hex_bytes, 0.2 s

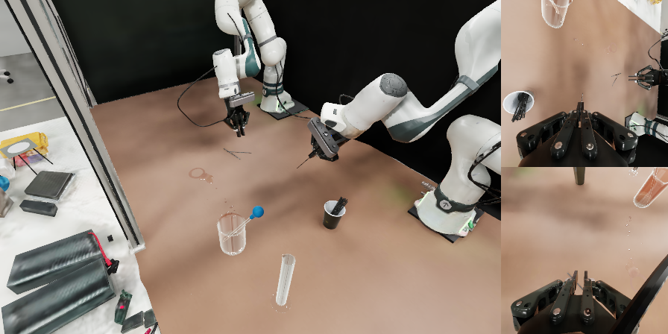R -46 650 996, 21 93 -32, -79 -3 -62, 17. L 215 549 708, -35 86 36, -46 -49 74, 2. Camera 789, 0 65 76, 100 0 0

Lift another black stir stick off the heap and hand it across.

6F783780181379E7EAD077CA74576088582880CFFF
